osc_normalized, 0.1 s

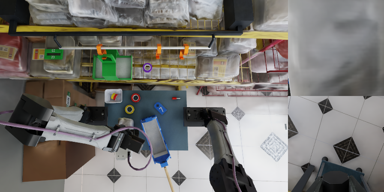R -483 -176 101, -25 -9 -96, -33 94 -1, 22. L -117 99 33, -18 -1 -98, -2 100 0, 89. Camera 0 -4 775, 13 2 -99, 1 -100 -2

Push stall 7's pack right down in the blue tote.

[0.000, 0.000, 0.000, 0.000, 0.000, 0.000, 0.55, 0.000, 0.000, 0.000, 0.000, 0.000, 0.000, -0.99]
